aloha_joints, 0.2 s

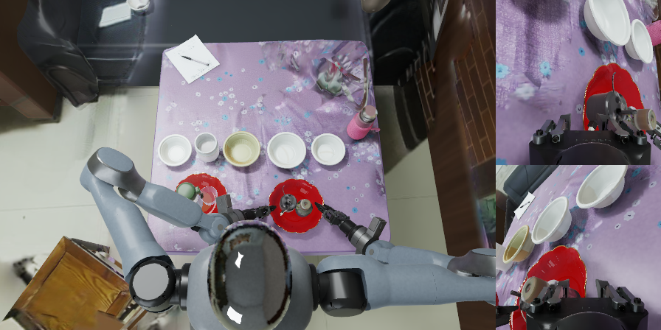R joints -77 -5 -27 118 111 28 -21, 279 -266 39, 66 53 -54, 3 -73 -68, 39. L joints 161 58 -76 -129 -143 -41 -19, 265 -81 40, 34 -63 -70, 4 -73 68, 38. Camera 14 2 1330, 31 0 -95, 0 -100 0
[2.809, 1.008, -1.322, -2.253, -2.494, -0.708, -0.324, 0.37, -1.347, -0.092, -0.471, 2.054, 1.934, 0.489, -0.374, 0.38]

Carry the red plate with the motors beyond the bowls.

[2.824, 1.029, -1.332, -2.221, -2.503, -0.703, -0.317, 0.14, -1.338, -0.057, -0.453, 2.039, 1.915, 0.470, -0.350, 0.13]
